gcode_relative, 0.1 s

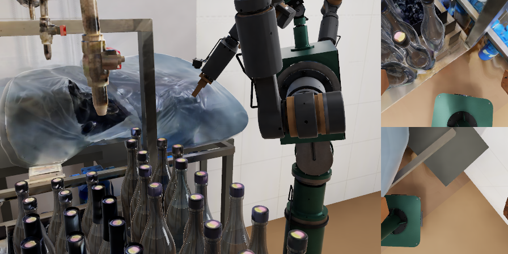R 327 -492 448, 37 3 -93, 2 -100 -2, 72. L 329 210 395, 56 6 -82, 13 -99 2, 72. Base. Head 0 34. Camera 66 1145 606, 28 -91 -31, -96 -29 0

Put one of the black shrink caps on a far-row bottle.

M100 (base) 3.0 2.4 -0.6
